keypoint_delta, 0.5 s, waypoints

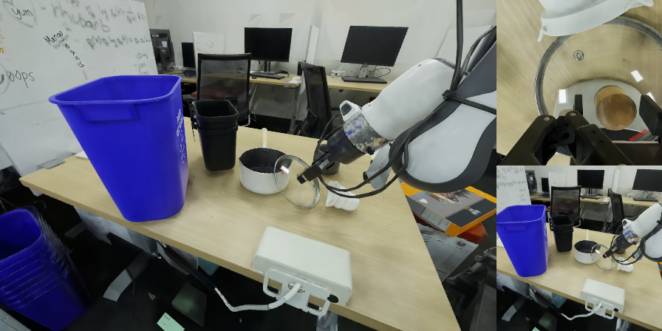R 169 314 461, -43 83 36, -64 0 -77, 60. Camera 397, 1 53 85, 100 -2 0

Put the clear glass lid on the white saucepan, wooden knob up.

R500499500473500466529500533
